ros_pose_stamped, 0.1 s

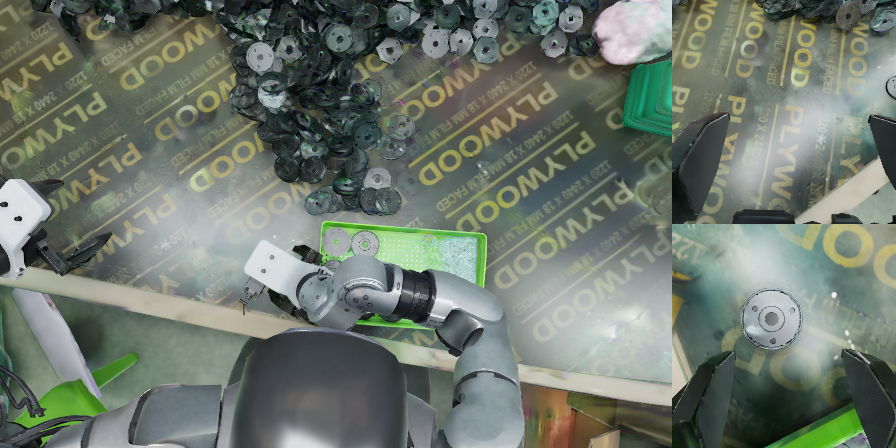R 158 78 41, 21 43 -88, 90 -43 1, 58. L 197 319 199, 55 -45 -70, -64 -77 0, 81. Camera 147 18 878, 10 0 -99, 11 -99 2
right_pose: {position: {x: 0.1580, y: 0.0784, z: 0.0413}, orientation: {x: -0.819, y: -0.517, z: -0.212, w: 0.129}}
right_gripper: {position: 0.0582}
left_pose: {position: {x: 0.1969, y: 0.3189, z: 0.1991}, orientation: {x: 0.868, y: -0.313, z: 0.361, w: 0.131}}
left_gripper: {position: 0.0811}

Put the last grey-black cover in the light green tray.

right_pose: {position: {x: 0.1597, y: 0.0876, z: 0.0393}, orientation: {x: -0.817, y: -0.520, z: -0.214, w: 0.131}}
right_gripper: {position: 0.0587}
left_pose: {position: {x: 0.1970, y: 0.3187, z: 0.1991}, orientation: {x: 0.868, y: -0.314, z: 0.362, w: 0.132}}
left_gripper: {position: 0.0818}
